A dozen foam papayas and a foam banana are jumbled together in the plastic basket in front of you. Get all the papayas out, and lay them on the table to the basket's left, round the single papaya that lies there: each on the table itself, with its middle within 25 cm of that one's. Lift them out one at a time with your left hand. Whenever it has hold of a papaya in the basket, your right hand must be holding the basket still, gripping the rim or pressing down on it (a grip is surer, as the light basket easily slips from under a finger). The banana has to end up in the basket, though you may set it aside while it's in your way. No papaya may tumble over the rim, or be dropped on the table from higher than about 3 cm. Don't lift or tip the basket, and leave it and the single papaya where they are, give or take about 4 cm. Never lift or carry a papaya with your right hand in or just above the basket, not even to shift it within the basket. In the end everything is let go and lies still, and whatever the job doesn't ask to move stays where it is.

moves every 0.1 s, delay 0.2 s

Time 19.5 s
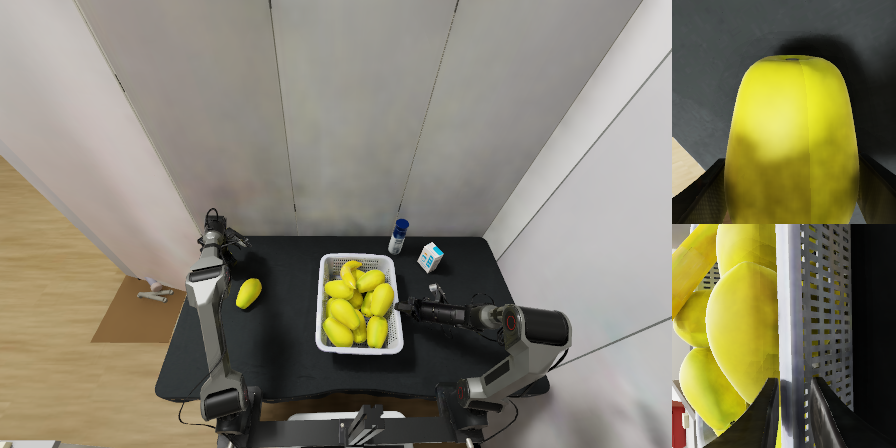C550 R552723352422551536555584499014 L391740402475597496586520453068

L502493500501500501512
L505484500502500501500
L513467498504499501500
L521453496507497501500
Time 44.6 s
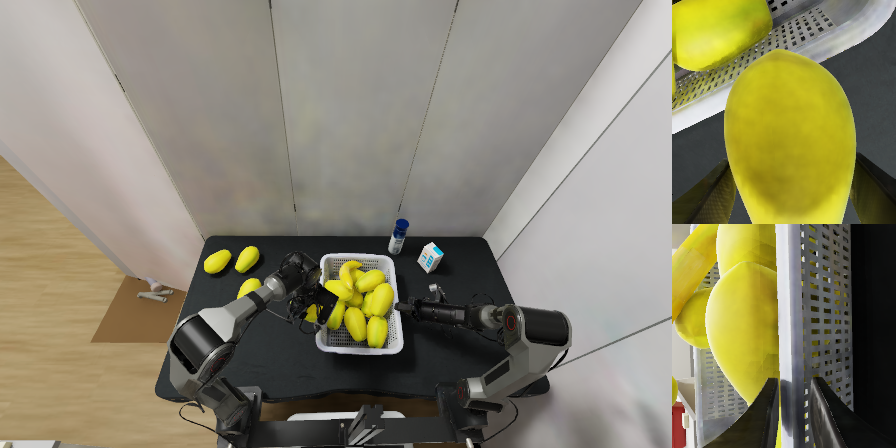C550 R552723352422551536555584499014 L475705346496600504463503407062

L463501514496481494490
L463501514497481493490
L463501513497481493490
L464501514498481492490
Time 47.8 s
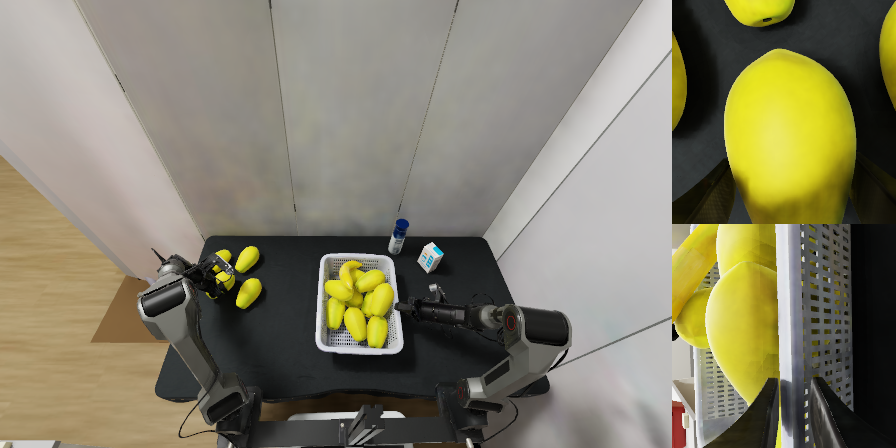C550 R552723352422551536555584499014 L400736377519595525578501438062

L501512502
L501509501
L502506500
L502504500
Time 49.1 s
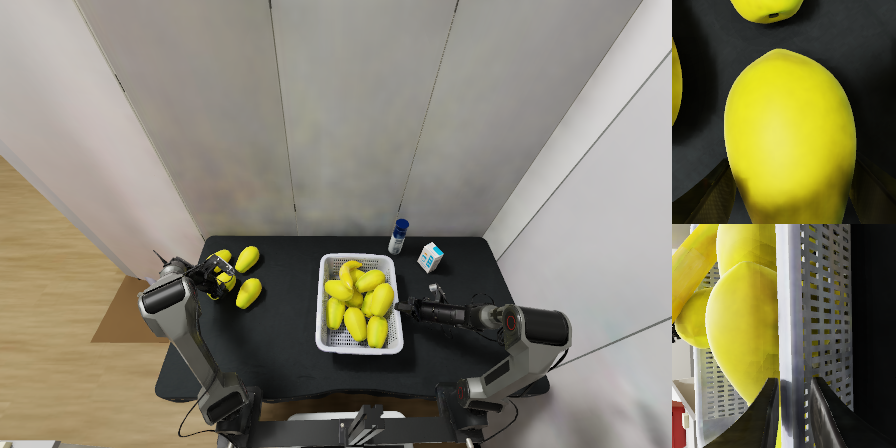C550 R552723352422551536555584499014 L400739377521594526579499439064

L498492498500500500511
L497485496
L499470491499499499500
L502456486498498499500
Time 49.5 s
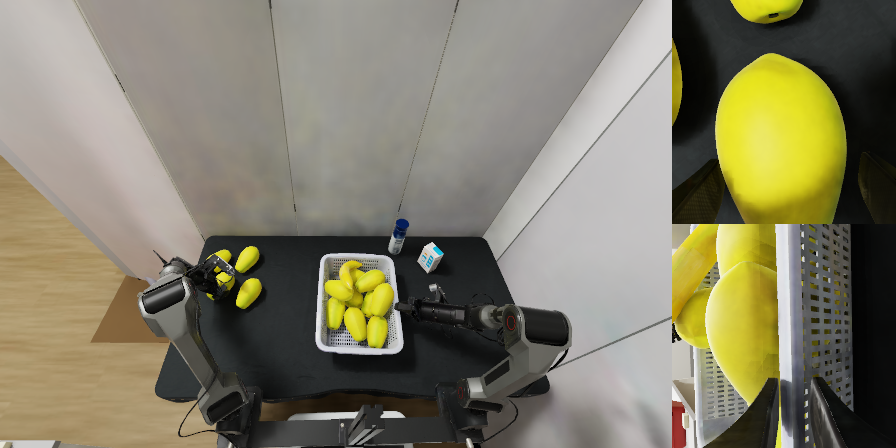C550 R552723352422551536555584499014 L400739377520594526580500439076

L517448481495494497500
L530446479492491497500
L542450477490489496500
L552456475488489496500
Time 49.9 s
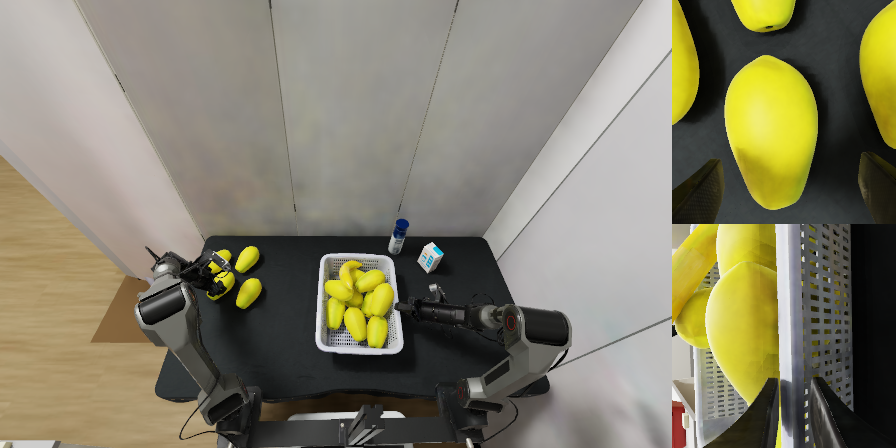C550 R552723352422551536555584499014 L402724373520595525583497445076

L555460475489488498500
L555461475489488499500
L550463476491489501500
L545466477492490501500
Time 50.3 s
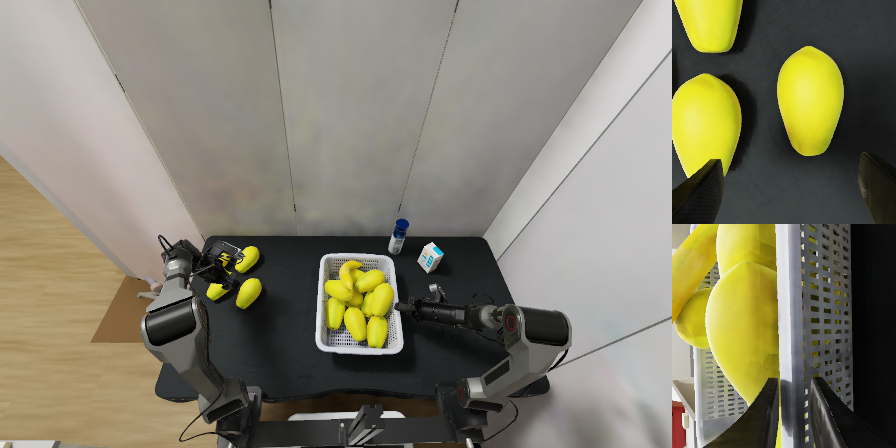C550 R552723352422551536555584499014 L420710368521596518589489456076

L541473479494491502500
L538478480495492502500
L534482483496492503500
L535487482496492503500
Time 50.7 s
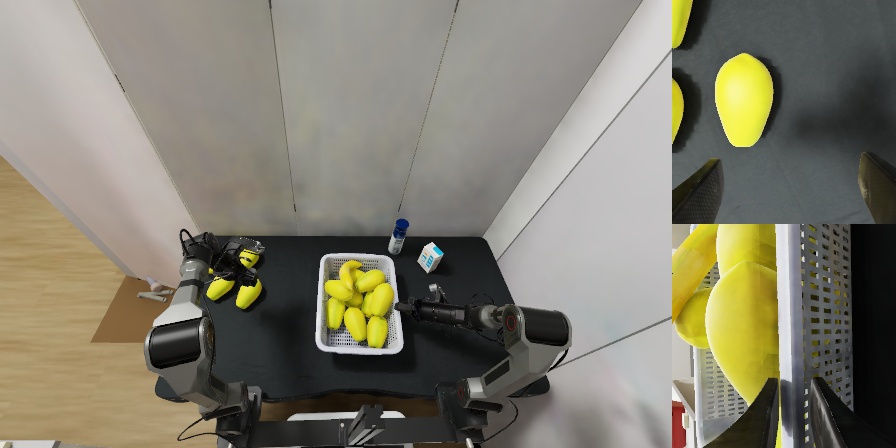C550 R552723352422551536555584499014 L436700363519597515593487466076

L537492482496491503500
L535494482497491503500
L535498483497491502500
L536501483498491502500
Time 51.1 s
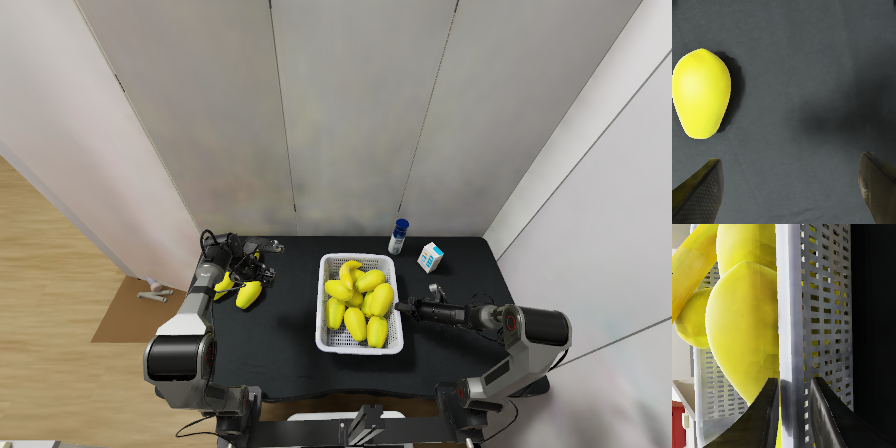C550 R552723352422551536555584499014 L451697358516598512596488475076

L534503484499491502500
L535503486500491502500
L536502489502491502500
L534502490502491502500
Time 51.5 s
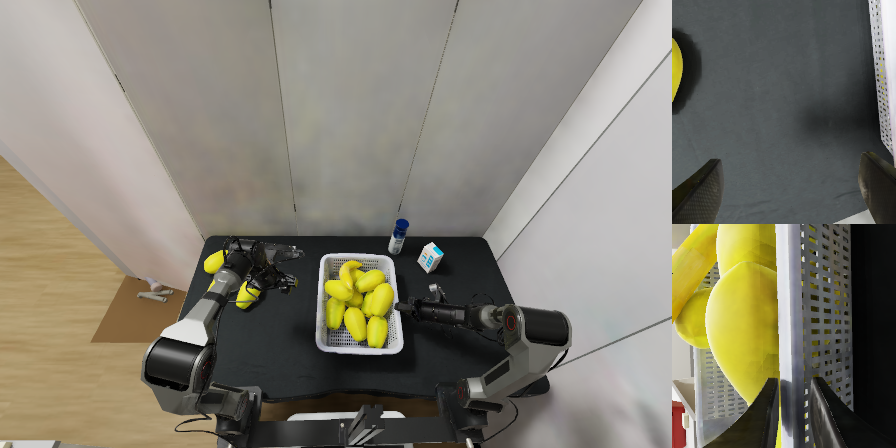C550 R552723352422551536555584499014 L462699353514599509598488483076

L535503490503490501500
L536504490503490500500
L535504491502490500500
L536505491502490500500
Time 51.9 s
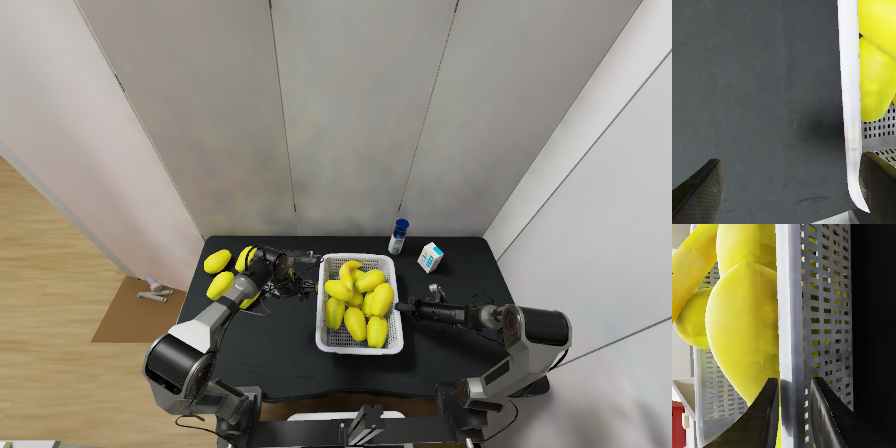C550 R552723352422551536555584499014 L477700348512599512599488493076

L538506491502490499500
L538504493503490499500
L539502493504489497500
L541501493505488496500
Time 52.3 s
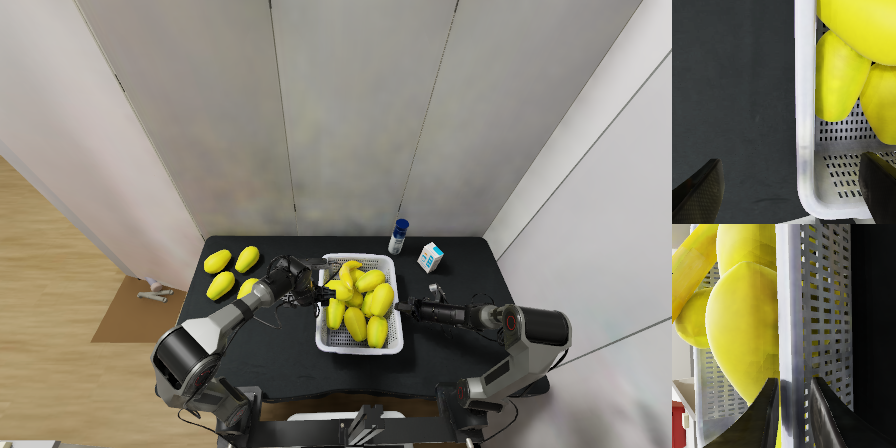C550 R552723352422551536555584499014 L487703344511599512599488502076

L540501494505488496500
L538501495504488496500
L534501496504489496500
L529500497503490496500
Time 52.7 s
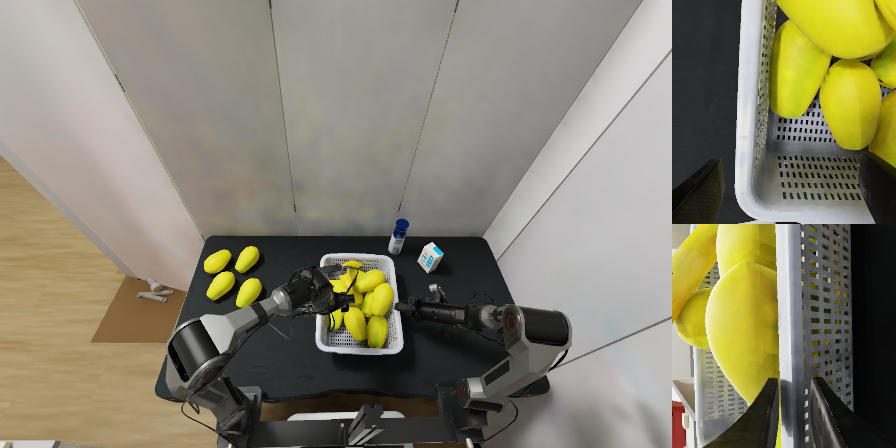C550 R552723352422551536555584499014 L500705340512598516598485514076

L524499498503492496500
L520498500503494496500
L516497501503496497500
L514497502503496498500
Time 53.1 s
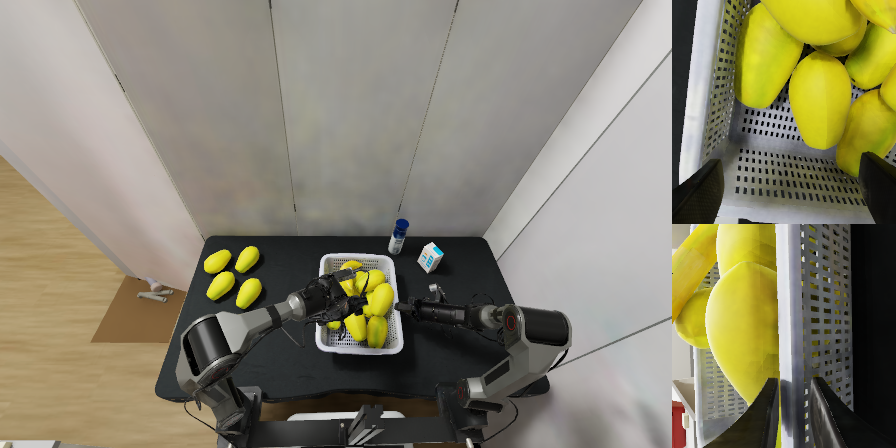C550 R552723352422551536555584499014 L508706338514597519595482524076

L512497502503497498500
L512497502503497498500
L512497502503497498500
L512497502503497498500
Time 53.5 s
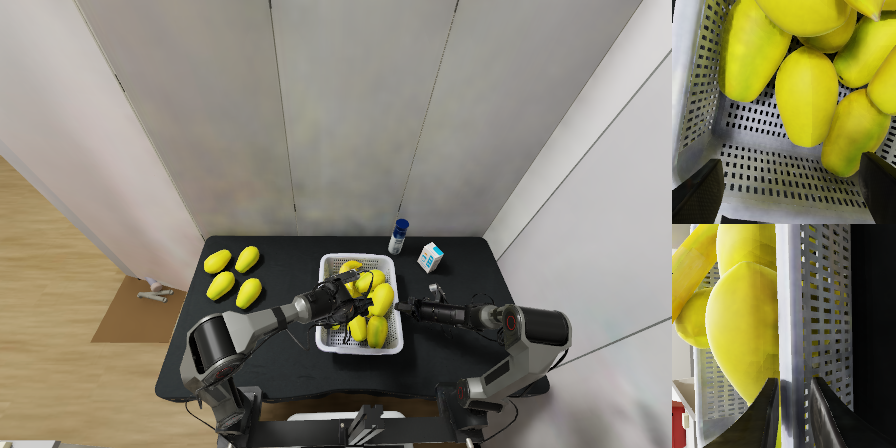C550 R552723352422551536555584499014 L511706337515597520594480528076

L511497502503498498500
L508496503503499498500
L506496504503500498500
L504496504
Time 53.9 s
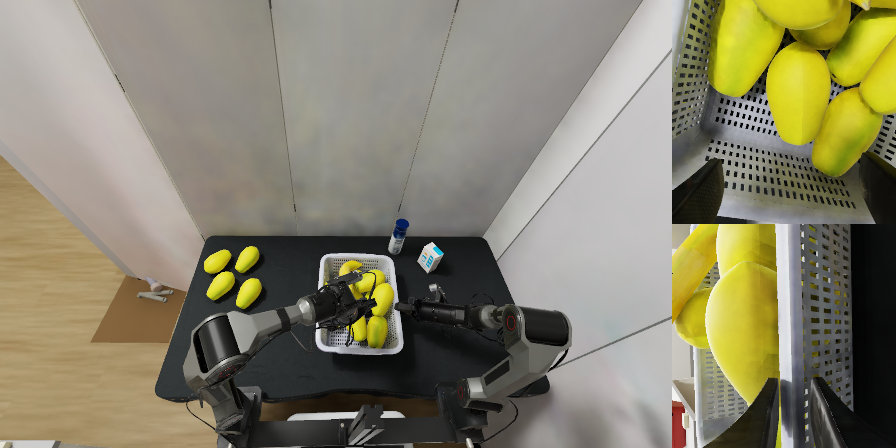C550 R552723352422551536555584499014 L513707337515597521593479530076

L504496504
L503496504
L503496504
L503497503
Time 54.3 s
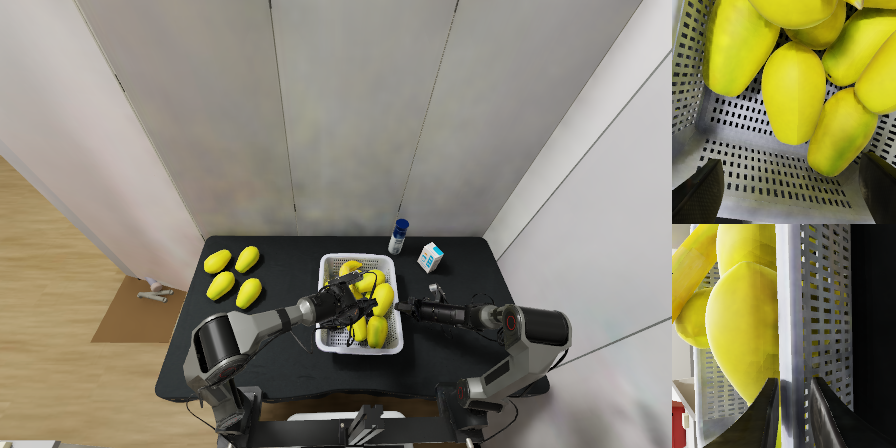C550 R552723352422551536555584499014 L514707337516596521593478530076

L502497502
L501498501
hold
hold
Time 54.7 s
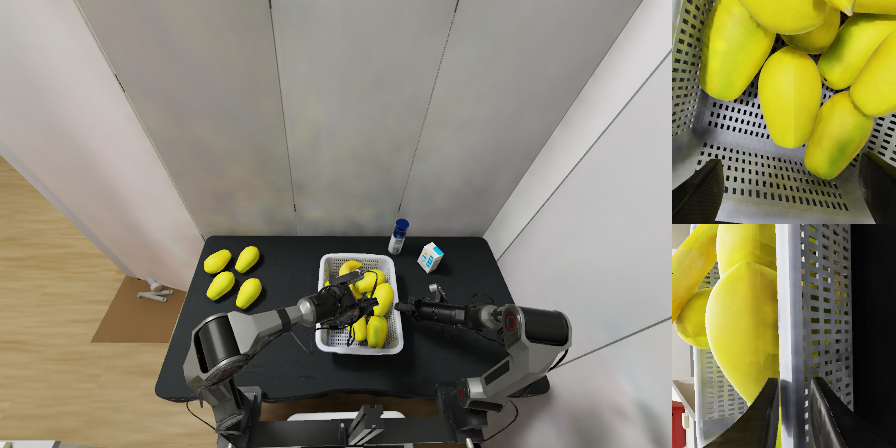C550 R552723352422551536555584499014 L514706338516596523593477529076

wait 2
L503510503500499501500
L505520505
L507533508499498501500
L508541510
L505543510
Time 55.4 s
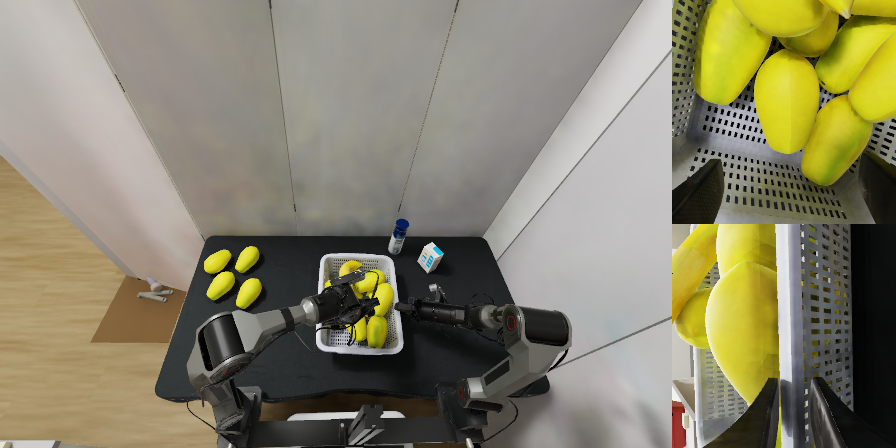C550 R552723352422551536555584499014 L517712340516596523593477530076

L503544510
L503544511
L503543510
L502540509
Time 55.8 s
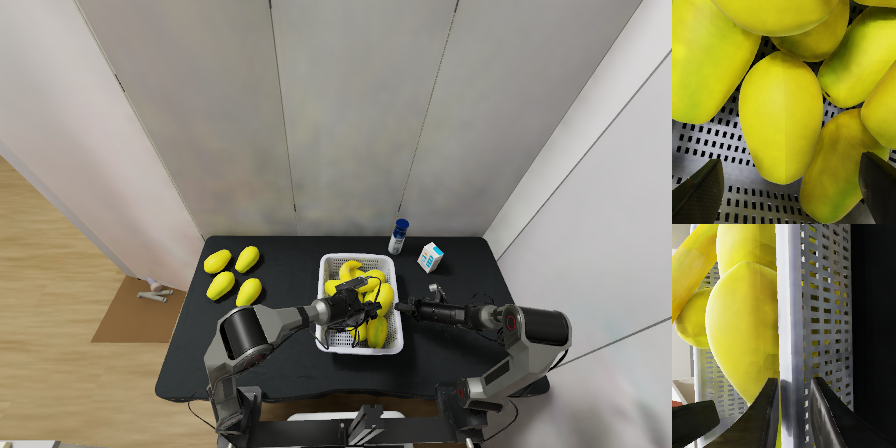C550 R552723352422551536555584499014 L519724342516596523593477530076

L501537508
L499528506
L497520504
L496515502
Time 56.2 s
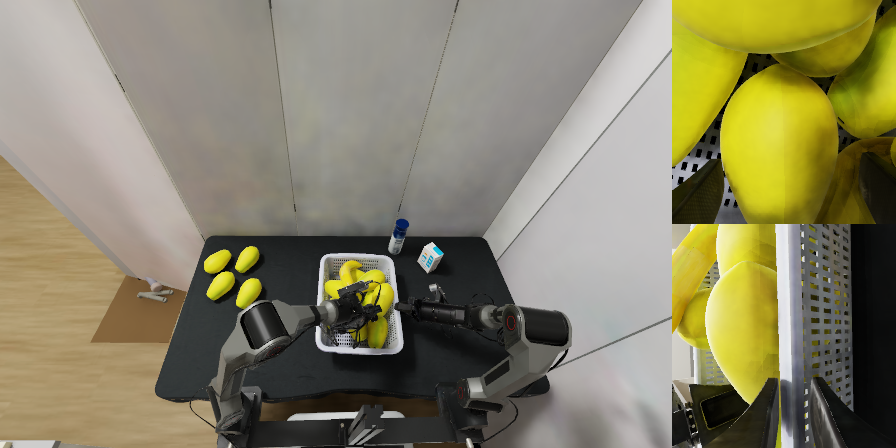C550 R552723352422551536555584499014 L522734345516596523593477530076

L495511501
L494509501
L495509500
L495509500499499501468
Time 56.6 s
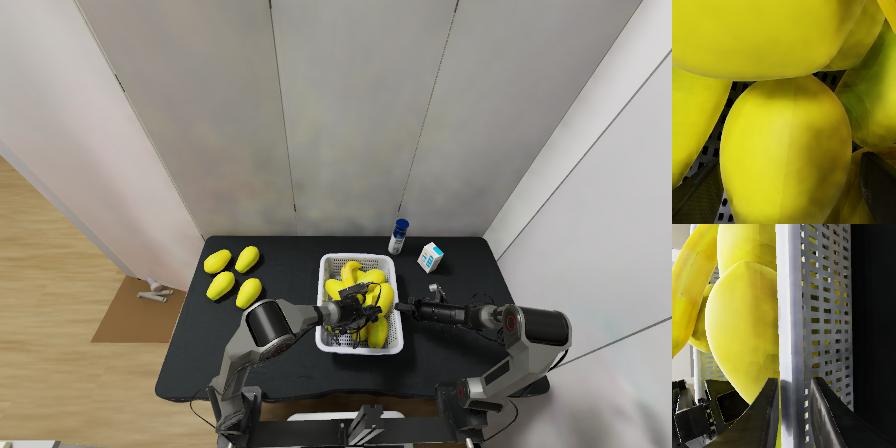C550 R552723352422551536555584499014 L522736346516596523593477530076

L495508500499499501468
L497506500499499501478
L497506499499499501478
L497506499499499501478
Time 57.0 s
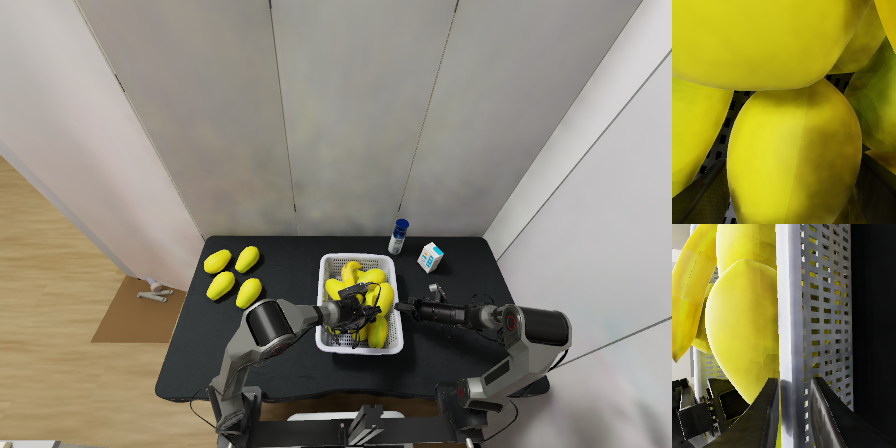C550 R552723352422551536555584499014 L521736346516596524593477530068

L495498497
L494490495
L491476492
L488461488
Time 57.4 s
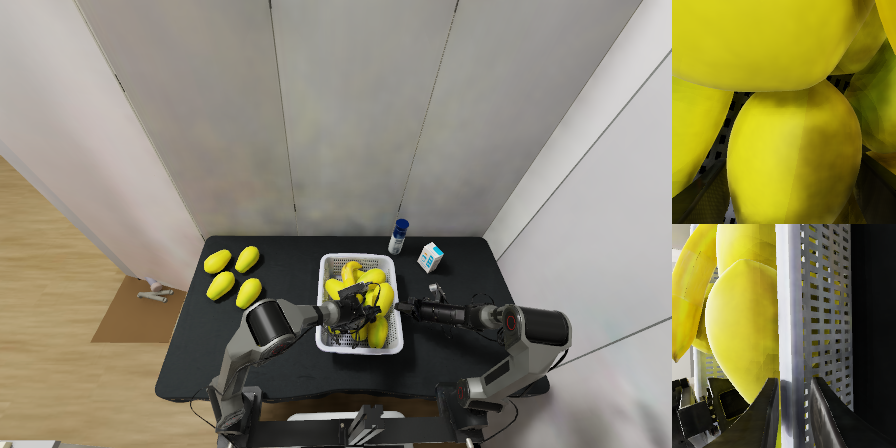C550 R552723352422551536555584499014 L521736346516596524592477530068

L485442486
L484431485
L475431490
L467434496
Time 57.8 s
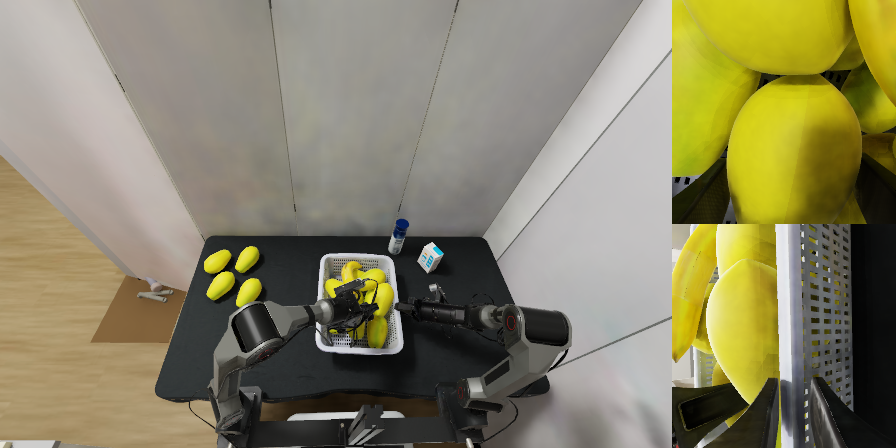C550 R552723352422551536555584499014 L517724343515596523592478532068

L462444503
L460453507
L470465505
L479474501
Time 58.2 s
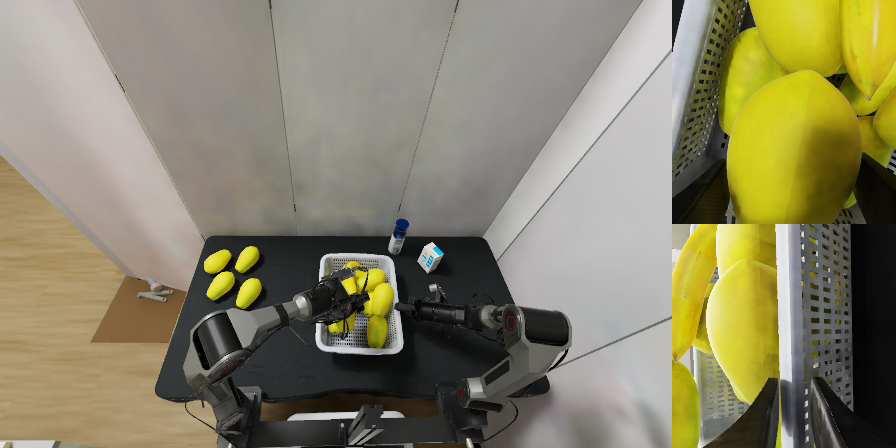C550 R552723352422551536555584499014 L506707344515596523592478532068

L489483497
L495487496
L498489496
L498489496
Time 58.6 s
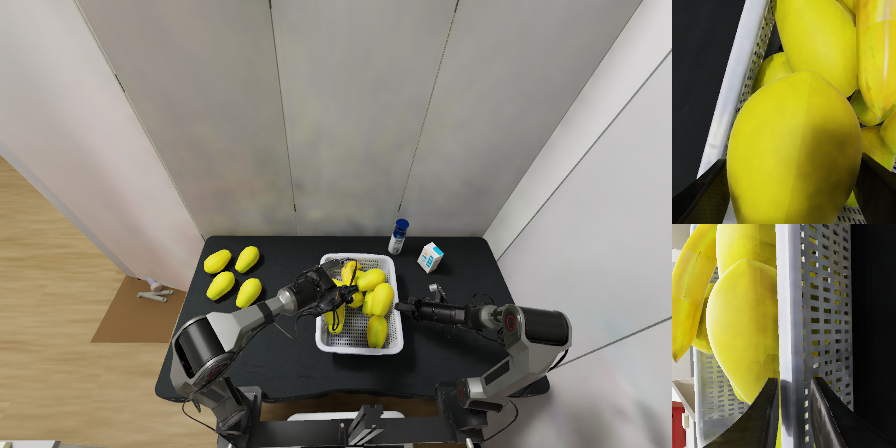C550 R552723352422551536555584499014 L501703345514596523592479532068

L498489496
L498489496
L499491497
L500493499
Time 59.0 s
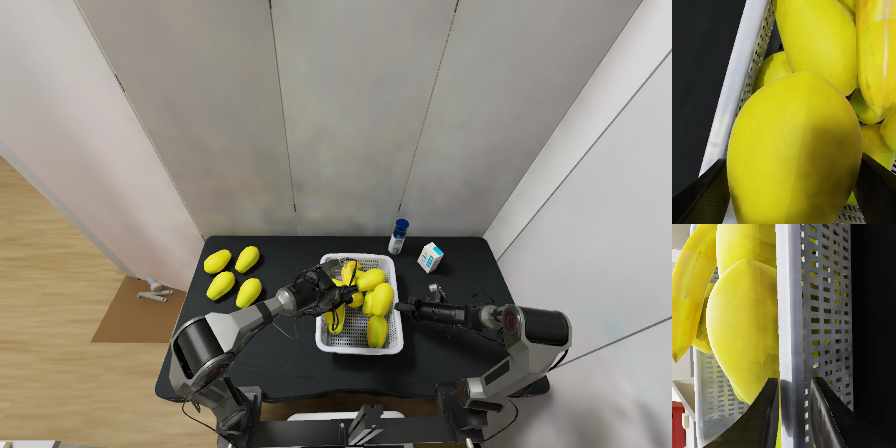C550 R552723352422551536555584499014 L500702344514596523592479532068

L501496500
L501498500
hold
hold
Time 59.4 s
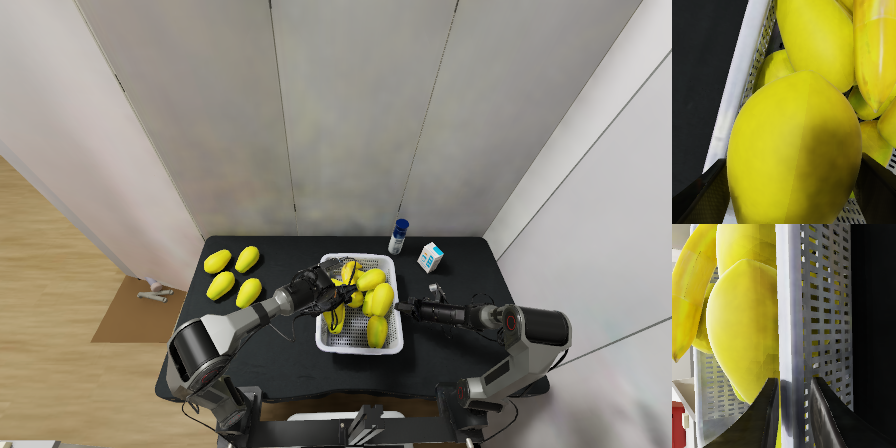C550 R552723352422551536555584499014 L500701344515596523592478532068

hold
L493503508499499501490
L486507517499497503490
L478511526498496504490
L473515531496495505490
L471517532496495505490
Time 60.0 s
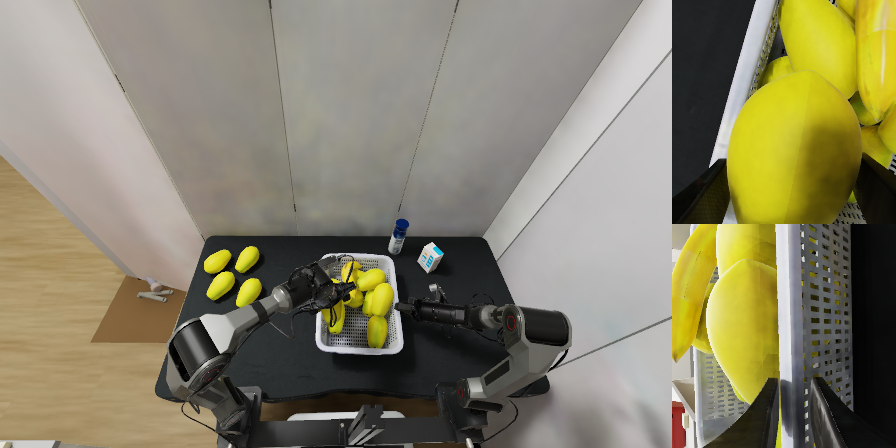C550 R552723352422551536555584499014 L497701348514596523592479534068

L471518531495496505490
L472518531495496504490
L472517531495496504490
L472517531496496504490
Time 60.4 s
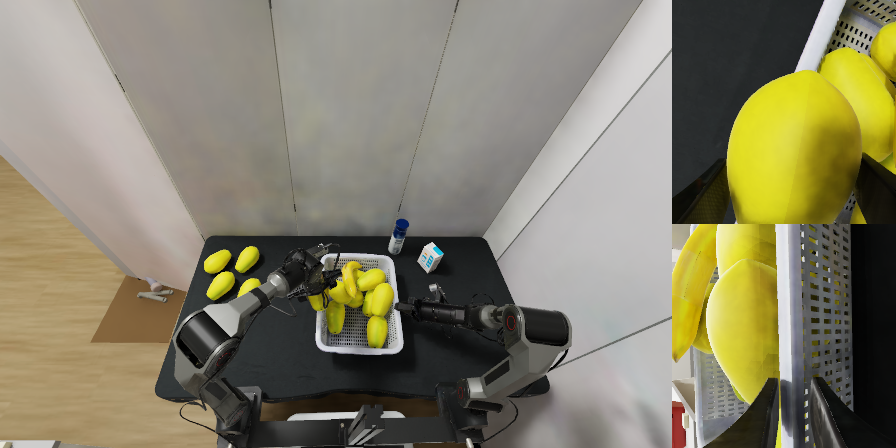C550 R552723352422551536555584499014 L486706360507598519590485540068

L472517532496497503490
L472518531496497503490
L472518531496497502490
L471518531496497502490
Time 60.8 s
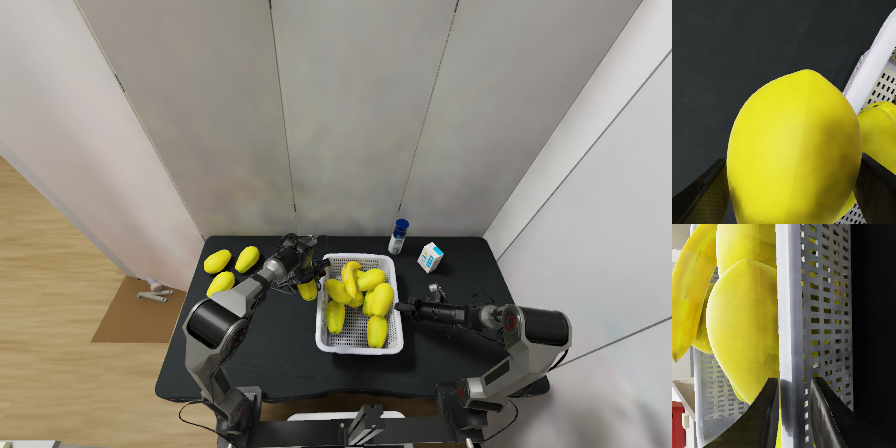C550 R552723352422551536555584499014 L476710371504599516589489545068

L471517531496498501490
L472517531496499501490
L471518530497499500490
L472518530
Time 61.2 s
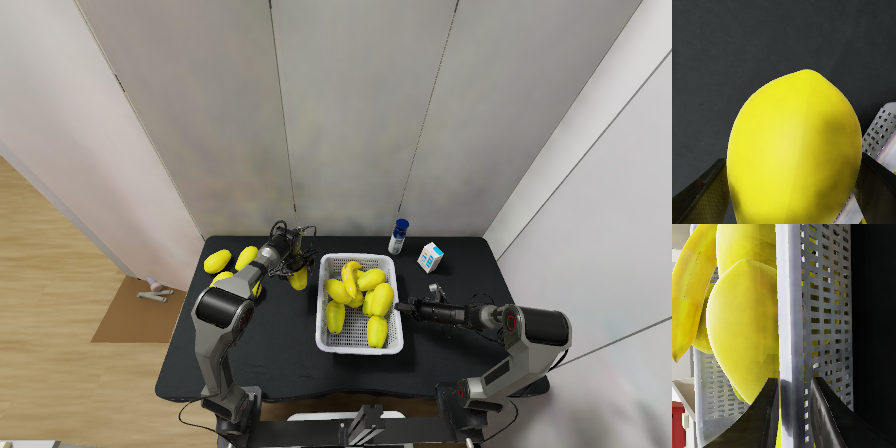C550 R552723352422551536555584499014 L468714381503599514588491547068

L472518530
L472517531
L472517530
L472519529499501500490
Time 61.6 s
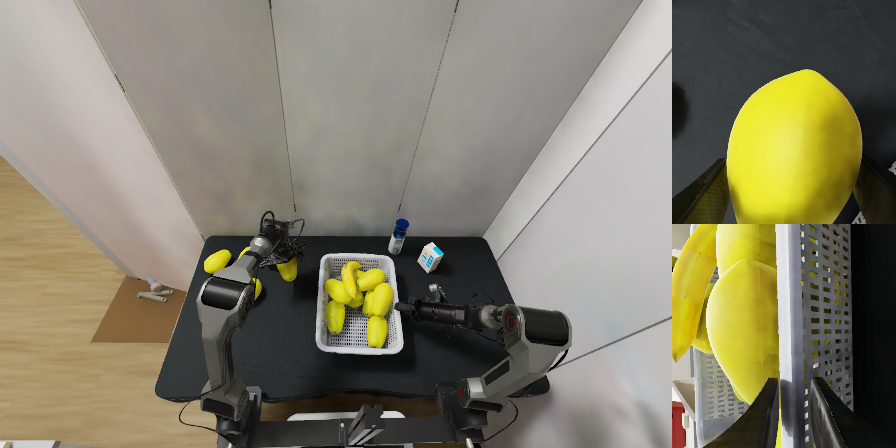C550 R552723352422551536555584499014 L459718391503599513588491547068

L472521529500501500490
L473522529500502499490
L482517518
L488521513
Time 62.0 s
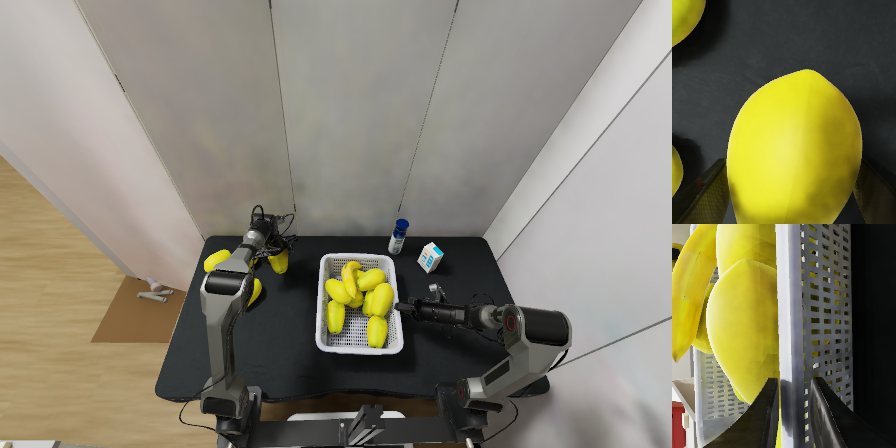C550 R552723352422551536555584499014 L448724402504599514588490546068

L491524510500500500490
L493526510
L493524511
L494520511
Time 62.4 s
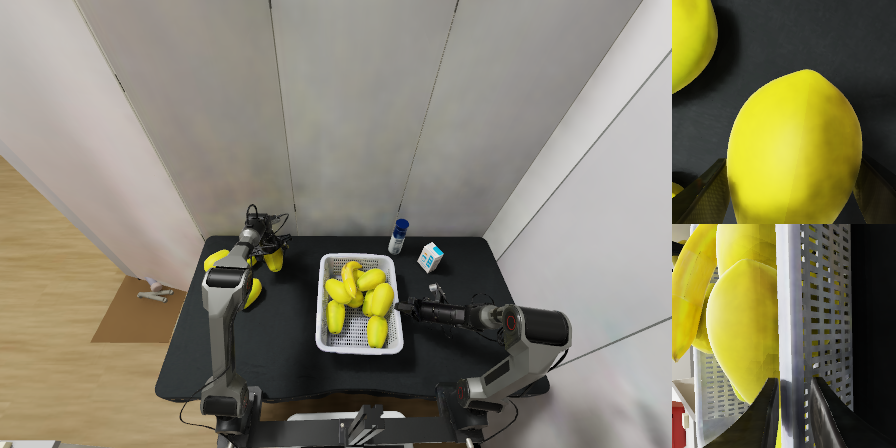C550 R552723352422551536555584499014 L446730404504599512589491546068

L494516510502500499490
L496511508
L498511506
L499512505
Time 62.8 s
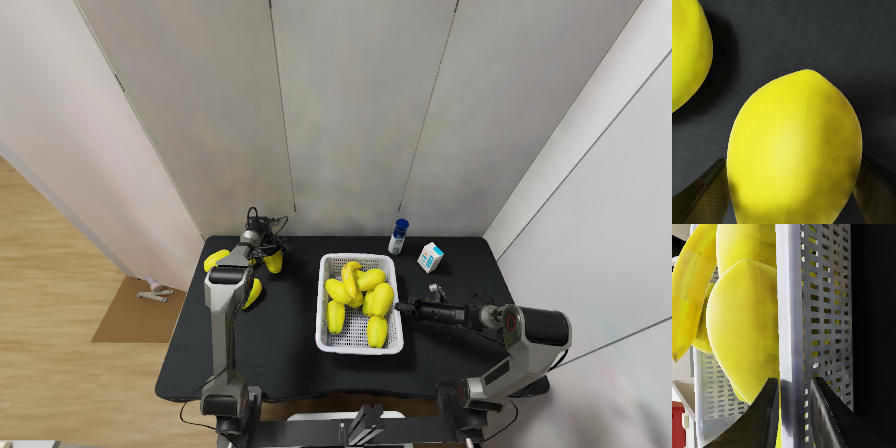C550 R552723352422551536555584499014 L444734406505599513589490545068

L499513505
L499514504
L499514503
L499511503
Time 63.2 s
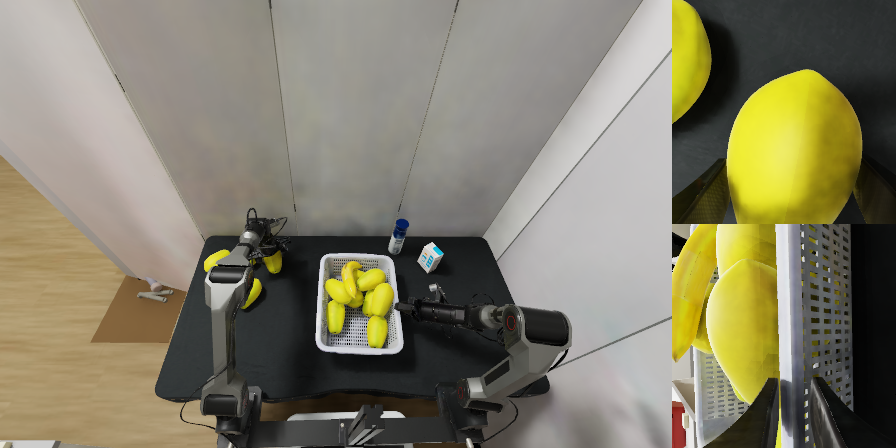C550 R552723352422551536555584499014 L444737407505599513589490545068

L499508502
L499507501
L499507501
L499507501
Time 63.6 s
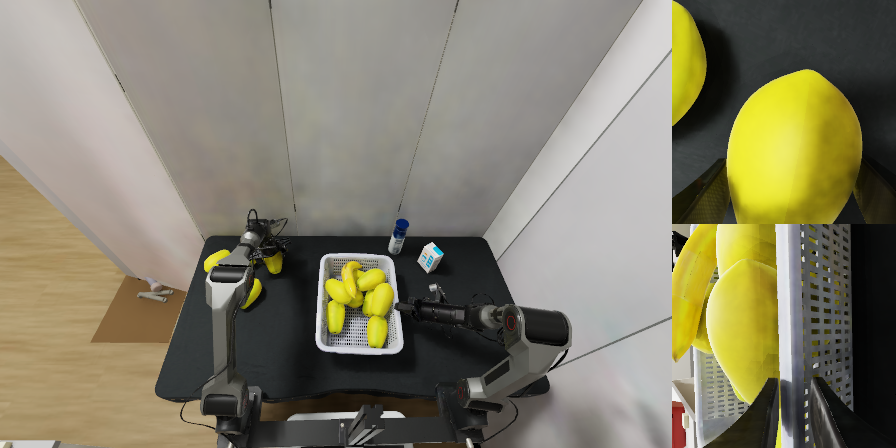C550 R552723352422551536555584499014 L444737407505599514589489545068

L499507501
L499506500
L499504499
L499502499
L499502499
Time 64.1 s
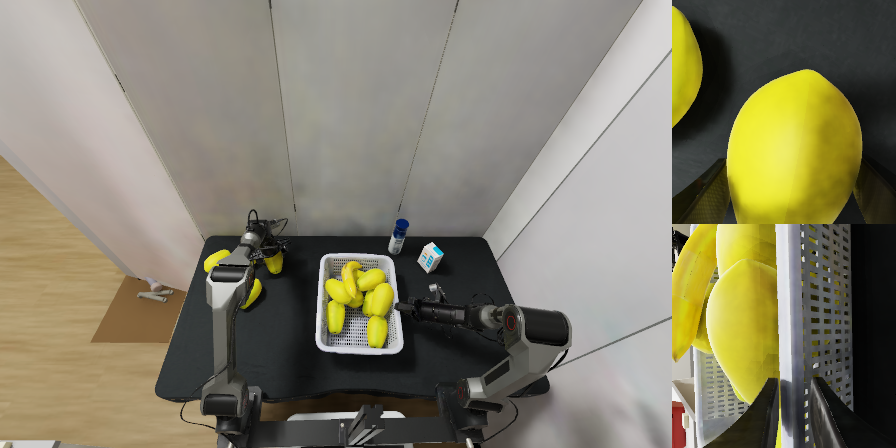C550 R552723352422551536555584499014 L444738408505599514589489545068

L500502499
L500502499
L500502499
L500502499
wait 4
L500501499500500500515
L500501499500500500515
L500493498500500500512
L499481499
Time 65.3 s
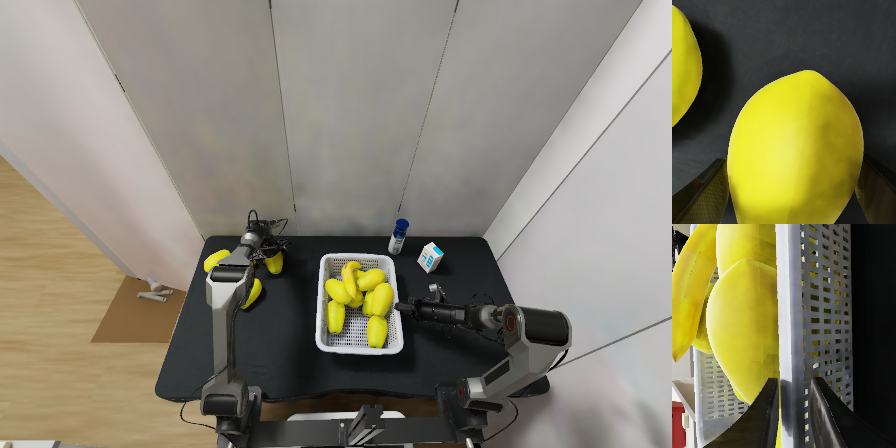C550 R552723352422551536555584499014 L444740407505599514588489545081

L504463496501503500500
L508447492501506500500
L522438488502512499500
L535436486504518499500
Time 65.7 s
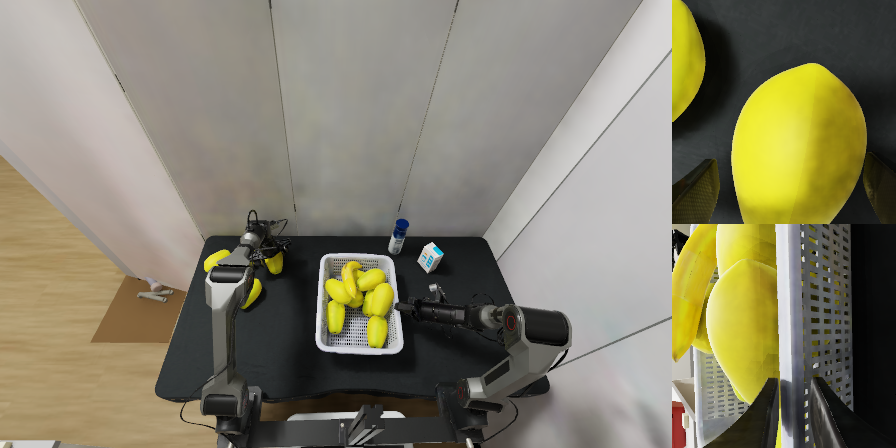C550 R552723352422551536555584499014 L444735406505599513589489544082

L546443485505523498500
L549449484505525498500
L549454484506525498500
L547455484506525498500
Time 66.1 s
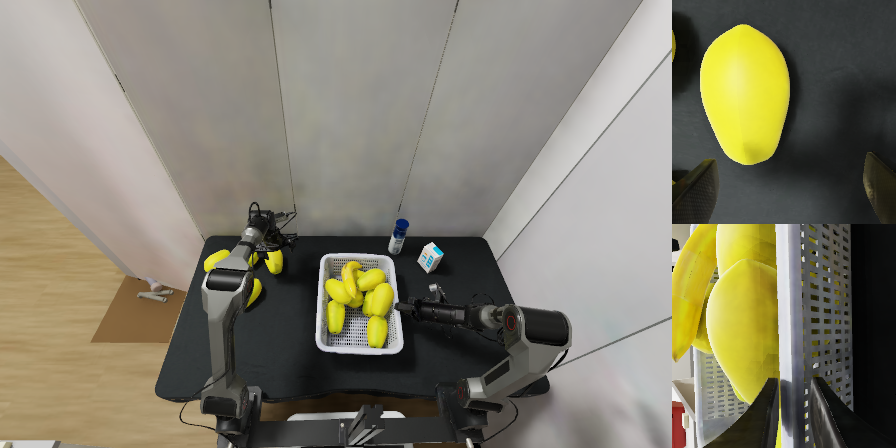C550 R552723352422551536555584499014 L458717401511598515597486520082

L546455485507525498500
L546455485508525497500
L545456485508524497500
L544457485508523497500
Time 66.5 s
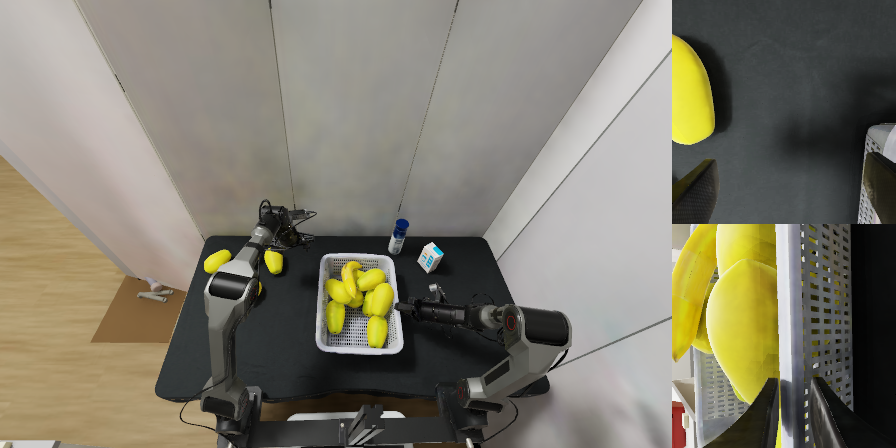C550 R552723352422551536555584499014 L471708398517597517599484495082

L543461485508523497500
L541465484507522498500
L541472484507523498500
L541477484506523498500
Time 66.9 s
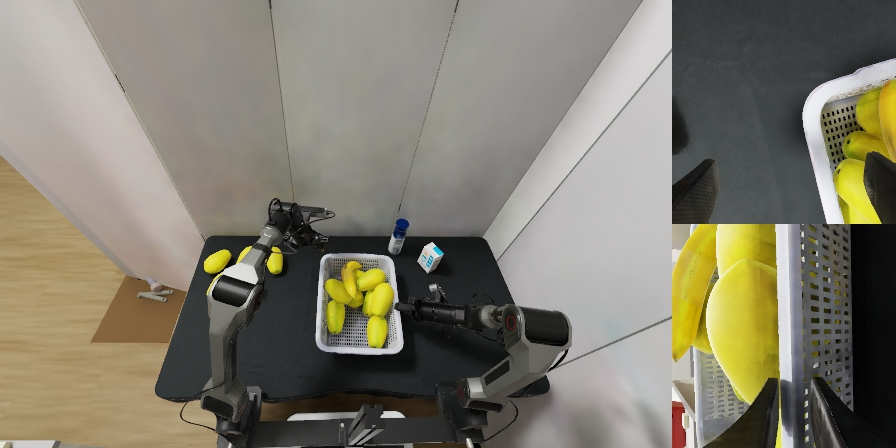C550 R552723352422551536555584499014 L487699394525595519593482467082

L542484484506523498500
L542489484505523498500
L542498484504523499500
L542503484504523499500
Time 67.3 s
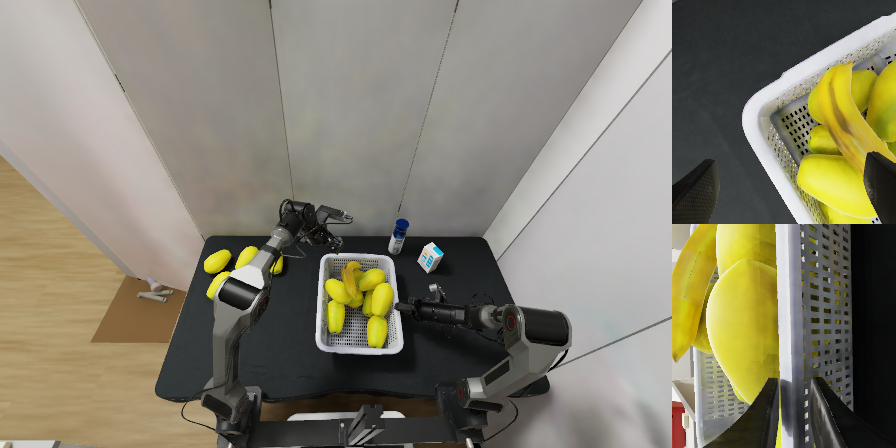C550 R552723352422551536555584499014 L499696390531594518583483446082

L542504484504523499500
L541503486504521498500
L530498491504515498500
L526497493504513497500
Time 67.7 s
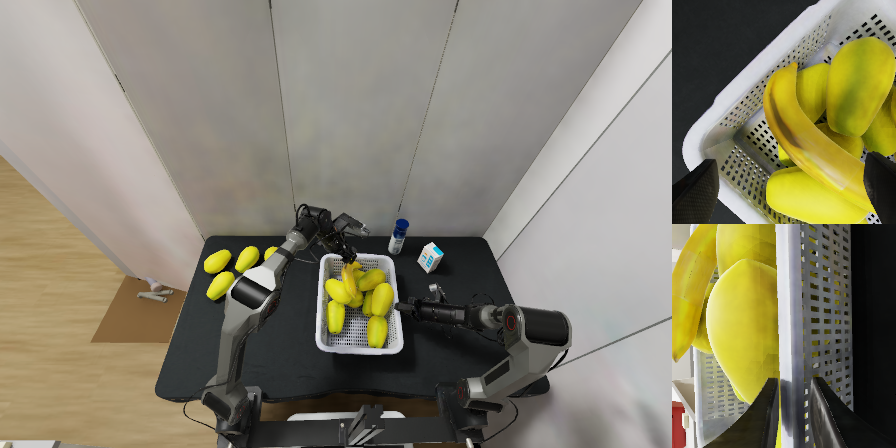C550 R552723352422551536555584499014 L512700385534593511567484427082

L523496494504511497500
L523496495504511497500
L522495495504510498500
L516493497503507498500
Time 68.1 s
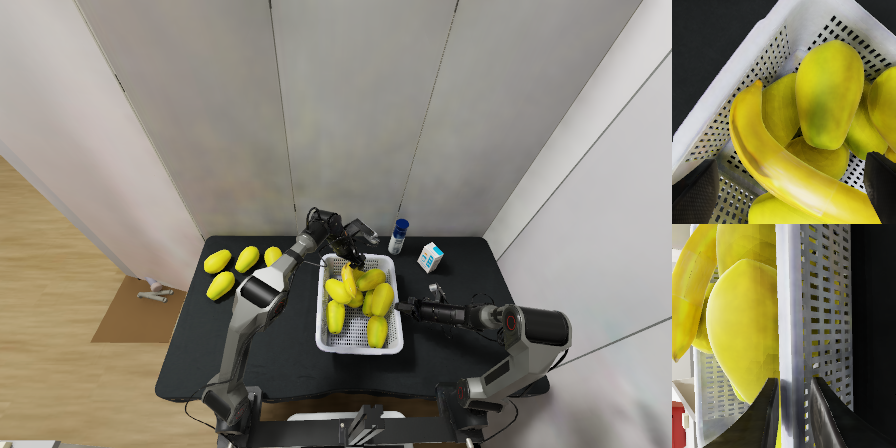C550 R552723352422551536555584499014 L519703383537592508555485418082

L513493497503505498500
L511493496503505498500
L512493496503505498500
L513494496503505498500
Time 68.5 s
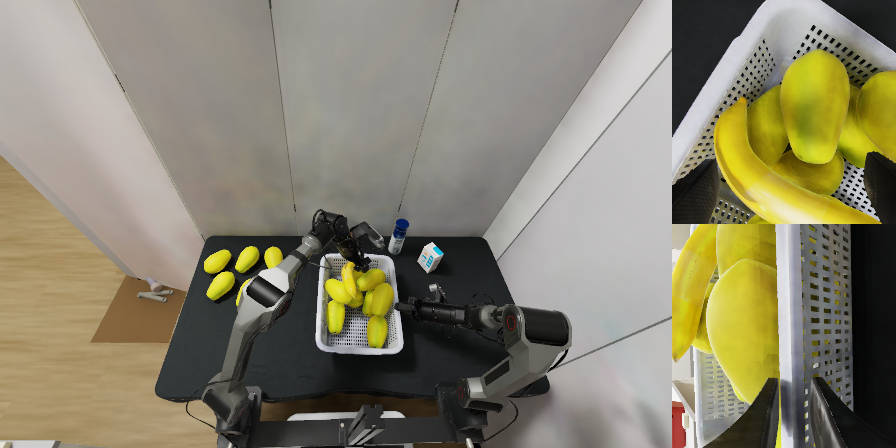C550 R552723352422551536555584499014 L522703382538592507550486415082

L513494497502505498500
L513493497503505498500
L510492498502504498500
L507491498502503498500
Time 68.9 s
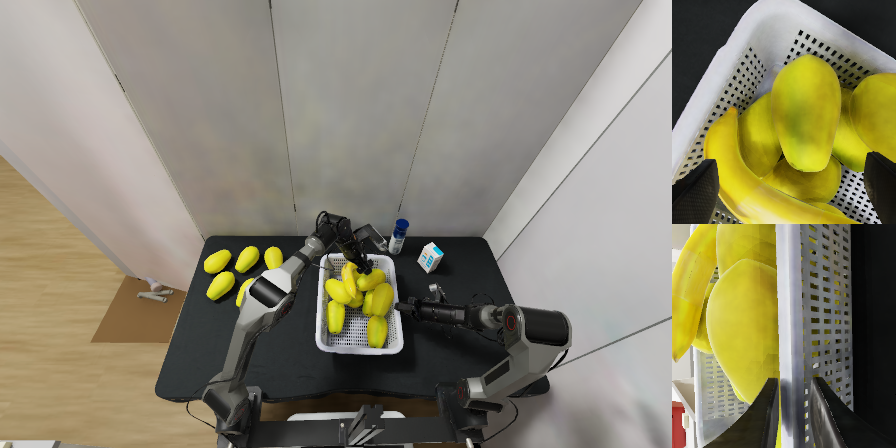C550 R552723352422551536555584499014 L525705381539592507546487412082

L505490499502501498500
L504490499
L504490499
L504490499
